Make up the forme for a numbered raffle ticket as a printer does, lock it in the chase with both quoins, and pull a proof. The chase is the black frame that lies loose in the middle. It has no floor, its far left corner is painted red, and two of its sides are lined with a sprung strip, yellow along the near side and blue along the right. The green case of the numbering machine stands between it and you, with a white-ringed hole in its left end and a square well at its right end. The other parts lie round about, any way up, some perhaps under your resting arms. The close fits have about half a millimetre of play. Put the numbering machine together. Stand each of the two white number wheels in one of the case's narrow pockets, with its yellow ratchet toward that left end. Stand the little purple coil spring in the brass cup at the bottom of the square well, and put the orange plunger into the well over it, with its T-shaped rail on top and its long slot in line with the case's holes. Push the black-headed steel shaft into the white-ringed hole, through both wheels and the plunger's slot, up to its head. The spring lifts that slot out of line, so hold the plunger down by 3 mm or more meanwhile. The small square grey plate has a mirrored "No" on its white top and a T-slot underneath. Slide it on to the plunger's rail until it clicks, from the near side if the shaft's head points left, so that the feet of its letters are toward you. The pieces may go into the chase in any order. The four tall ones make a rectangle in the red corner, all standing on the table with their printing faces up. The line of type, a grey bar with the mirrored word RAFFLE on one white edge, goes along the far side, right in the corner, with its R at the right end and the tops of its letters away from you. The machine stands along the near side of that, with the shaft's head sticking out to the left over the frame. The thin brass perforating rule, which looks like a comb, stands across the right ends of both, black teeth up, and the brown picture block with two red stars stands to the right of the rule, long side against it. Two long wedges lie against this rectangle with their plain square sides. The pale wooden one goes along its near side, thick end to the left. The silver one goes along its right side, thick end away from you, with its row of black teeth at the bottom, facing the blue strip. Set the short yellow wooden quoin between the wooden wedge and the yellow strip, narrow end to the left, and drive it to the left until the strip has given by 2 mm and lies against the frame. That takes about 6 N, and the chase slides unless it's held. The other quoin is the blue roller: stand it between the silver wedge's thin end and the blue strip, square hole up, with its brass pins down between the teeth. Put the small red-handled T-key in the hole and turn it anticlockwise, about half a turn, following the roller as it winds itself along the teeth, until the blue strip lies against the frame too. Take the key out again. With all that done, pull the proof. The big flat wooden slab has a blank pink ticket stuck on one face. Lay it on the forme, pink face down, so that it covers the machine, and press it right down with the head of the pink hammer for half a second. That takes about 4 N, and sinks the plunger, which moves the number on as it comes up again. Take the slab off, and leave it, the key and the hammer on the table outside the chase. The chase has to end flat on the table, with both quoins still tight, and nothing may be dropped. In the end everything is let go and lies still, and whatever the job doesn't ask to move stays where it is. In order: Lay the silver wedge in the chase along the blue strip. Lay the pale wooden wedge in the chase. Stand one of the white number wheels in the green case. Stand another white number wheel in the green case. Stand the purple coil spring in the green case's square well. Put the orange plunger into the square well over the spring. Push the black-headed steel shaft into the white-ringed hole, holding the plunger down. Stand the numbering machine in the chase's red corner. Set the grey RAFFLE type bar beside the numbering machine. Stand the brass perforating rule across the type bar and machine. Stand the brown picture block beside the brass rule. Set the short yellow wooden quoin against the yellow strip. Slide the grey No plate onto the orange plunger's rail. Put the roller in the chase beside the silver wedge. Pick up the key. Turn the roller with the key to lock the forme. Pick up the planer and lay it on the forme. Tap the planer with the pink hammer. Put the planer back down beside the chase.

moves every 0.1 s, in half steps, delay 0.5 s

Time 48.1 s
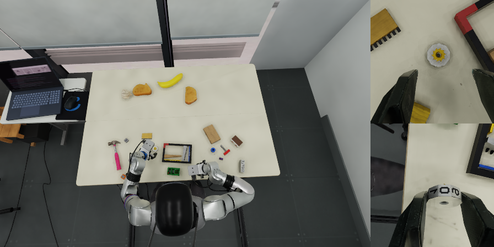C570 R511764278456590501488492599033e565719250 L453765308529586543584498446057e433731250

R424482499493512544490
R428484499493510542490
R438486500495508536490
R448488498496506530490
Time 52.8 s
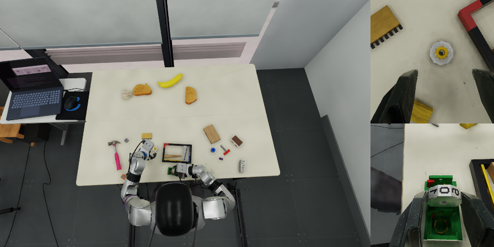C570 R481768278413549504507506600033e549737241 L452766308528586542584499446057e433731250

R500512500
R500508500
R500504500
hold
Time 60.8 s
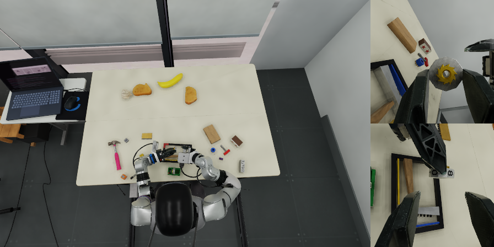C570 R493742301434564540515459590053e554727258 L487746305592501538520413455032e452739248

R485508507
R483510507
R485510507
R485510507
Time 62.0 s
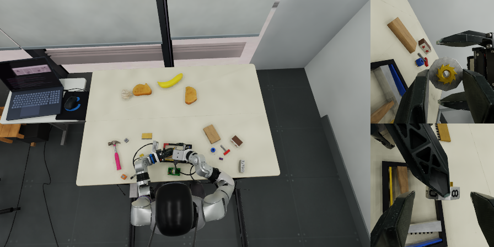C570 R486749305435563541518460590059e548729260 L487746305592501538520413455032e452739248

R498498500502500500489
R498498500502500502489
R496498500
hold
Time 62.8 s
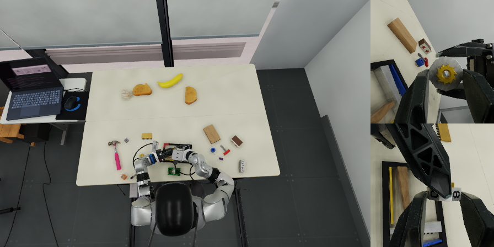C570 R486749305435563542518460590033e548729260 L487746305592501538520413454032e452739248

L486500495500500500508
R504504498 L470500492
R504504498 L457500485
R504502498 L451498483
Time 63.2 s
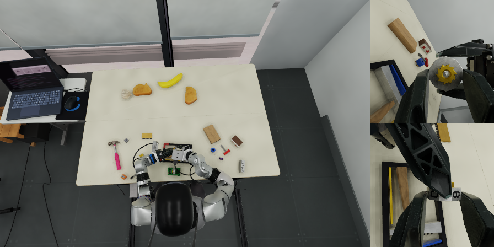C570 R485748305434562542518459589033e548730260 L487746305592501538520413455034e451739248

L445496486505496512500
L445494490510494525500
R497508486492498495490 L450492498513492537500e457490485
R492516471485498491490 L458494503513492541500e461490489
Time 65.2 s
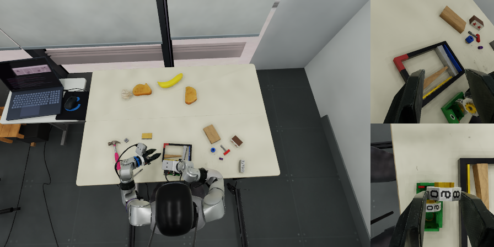C570 R478760280447585503508501600033e534731265 L464744302573547549568452445042e434735243

R496518496 L481518507504494506500
R496516498 L483518509504494506500e491498487
R496510500 L481514507502494506500e491496491
R496504500 L488504503
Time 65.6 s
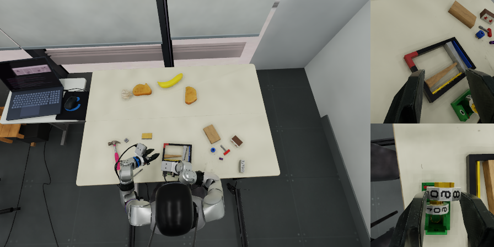C570 R478763279450587504510501600033e532734262 L462745302569551551572459444042e433734242

R496502500 L488500505
R496502498 L488500505
R496502498 L488502505
R496502496 L488500505
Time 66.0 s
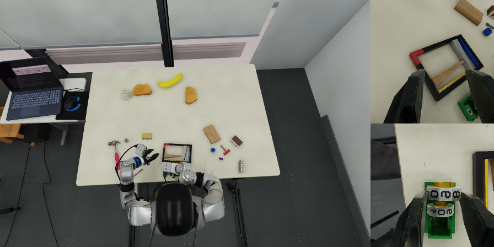C570 R478766278451587503509502600033e532735261 L461748302567553552574461445042e433734241

R496502498 L488500505
L490500503
L494502502
L496502502
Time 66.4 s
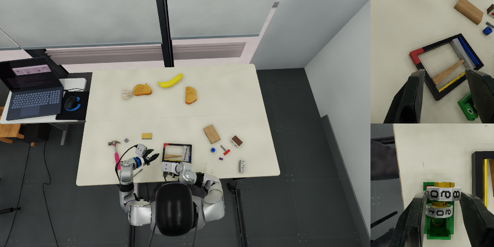C570 R478766279450587503509502600033e532735261 L461748302567553552574461445042e432734240

hold
hold
hold
hold
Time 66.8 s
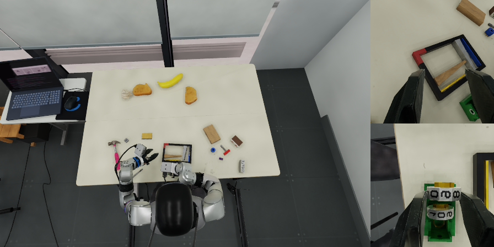C570 R477766278450587503509502600033e532735260 L460747303566553554575462446042e432734240

R504502498
R508506499498500498490
R508508499
R506508498
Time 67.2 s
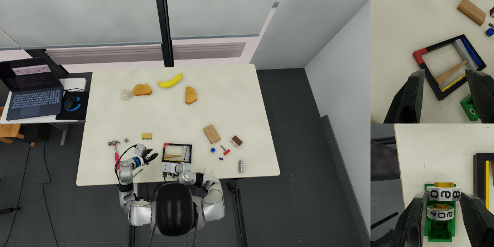C570 R477766278450587503509502600033e532735260 L460748303566553554575462446042e432734240

R504508498
R504508500
R504506502
R504504502
R506502500
R508502501e501506488
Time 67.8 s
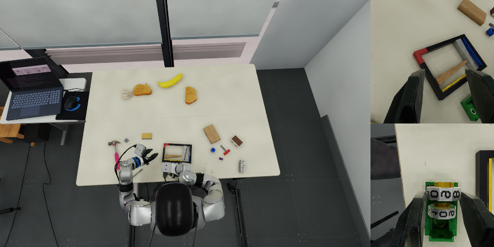C570 R478767278451587502508502600033e532735260 L460748303566553554575462446042e432734240

R510502501e503506486
R508500503
R506502502
R506506500
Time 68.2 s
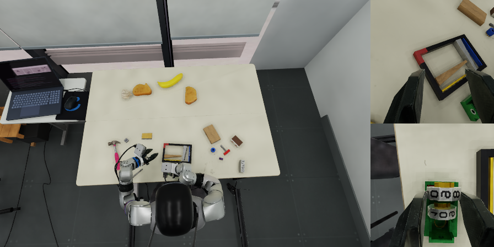C570 R478768278451587502508502600033e533736259 L460748303566553554575462446042e432734240

R506508500
R506508500
R506510502
R506514502
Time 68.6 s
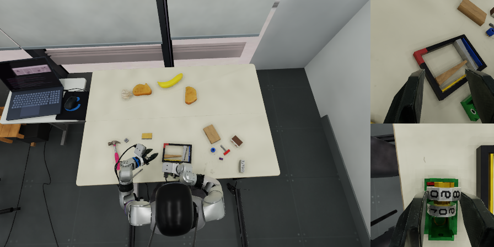C570 R479768278451587503509502600033e533737257 L460748303566553554575462446042e432734240

R504512502
R502510502
R502510502
R500510500
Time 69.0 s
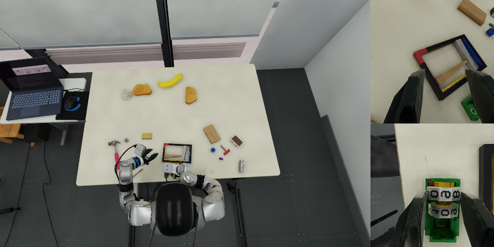C570 R479769278451587502508502600033e533737256 L460748303566553554575462446042e432734240

R498508496e493508483
R498508494e493508483
R498504498
hold
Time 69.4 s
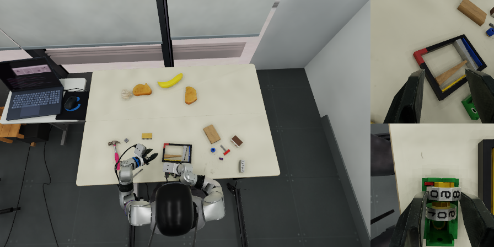C570 R480771279452587503509501600033e533738255 L460748303566553554575462446042e432734240

hold
hold
hold
hold
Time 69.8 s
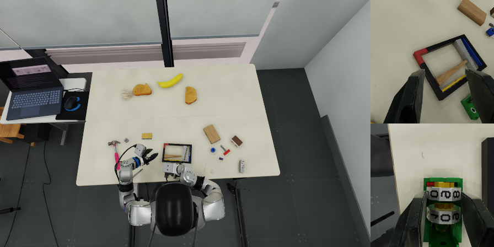C570 R479772279451587503509501600033e533738253 L460748303566553554575462446042e432734240

hold
hold
R502500498500500500514
R502500498500500500506
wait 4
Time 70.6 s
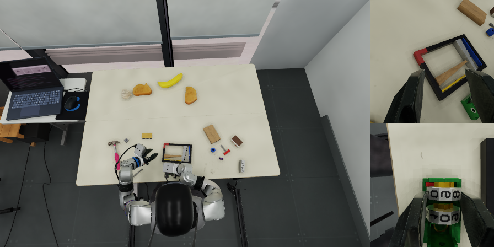C570 R479772278451587503509502600036e532739253 L460748303566553554575462446042e432734240

hold
R500486498
R500470500
R518452505498498504500
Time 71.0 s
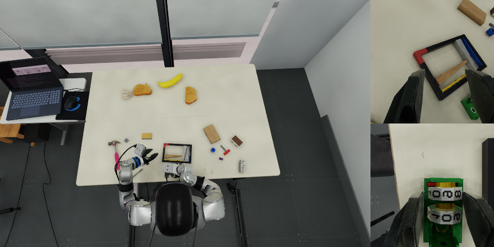C570 R479772278451587503509502600039e533738254 L460748303566553554575462446042e432734240

R535446509491498509500
R559462514489500513500
R565478517489500515500
R571488517491498513500
R545488517495498512500e551480494
R547488517497498510500e550474496
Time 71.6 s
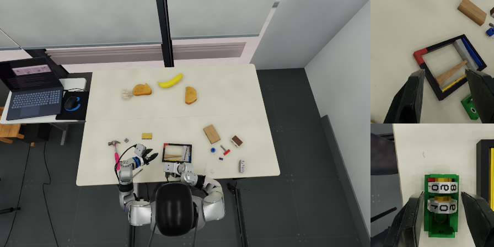C570 R484767279451587502509503600039e536737255 L460748303566553554575462446042e432734240

R557492516495500508500
R569492519495502508500
R549492517498502506500
R551490520498504506500
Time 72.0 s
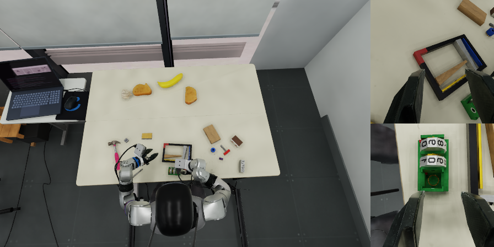C570 R496765281446584496509511599039e547734252 L460748303566553554575462446042e432734240

R561494520498504504500e543464493
R581496524498506500500e549456489
R553492518
R547492517502506504500
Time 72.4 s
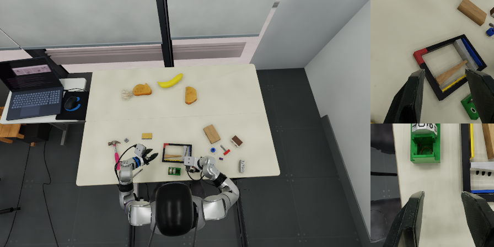C570 R507765283445583494510514599039e555730250 L460748303566553554575462446042e432734240

R563494522504508498500
R582494526502510496500e531460492
R557492522502506498500e524464500
R557492522504508496500
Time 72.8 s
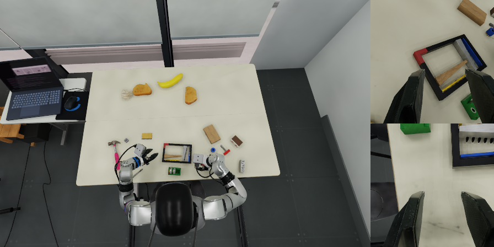C570 R518766285446584493512516598039e561725248 L460748303566553554575462446042e432734240

R561494522506508496500
R582492528507512490500
R560490524506510494500
R557490522507510492500
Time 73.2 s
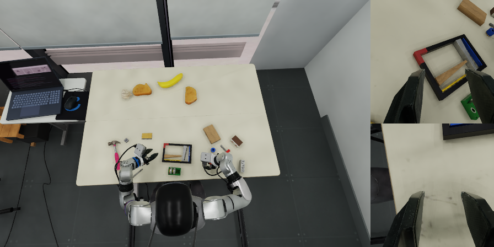C570 R530766288449586495516515598039e565721247 L460748303566553554575462446042e432734240

R555492520507508490500e514470501
R561490520507510488500e514468503
R551490520507508490500
R537492519508508495500
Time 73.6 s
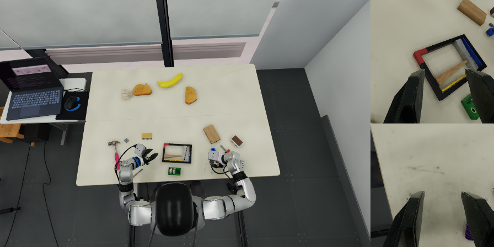C570 R540767290453588498521513597039e568716246 L460748303566553554575462446042e432734240

R527490518506506496500
R525490518508506495500
R527490516508506495500
R527488516509506493500
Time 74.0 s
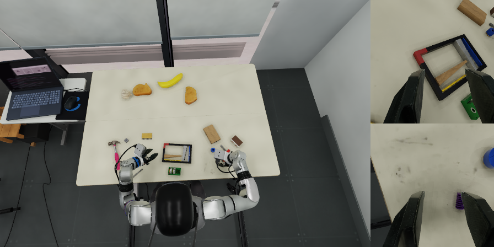C570 R549767291459591500524510596039e569713246 L460748303566553554575462446042e432734240

R529488518509506493500
R529488518509506493500
R529490516507508492500
R525488516507506492500
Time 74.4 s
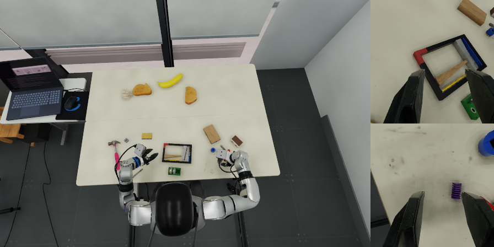C570 R551767292461592502526509596039e570712246 L460748303566553554575462446042e432734240

R519488513506506494500
R515488513506504496500
R511488511506504498500
R511488513
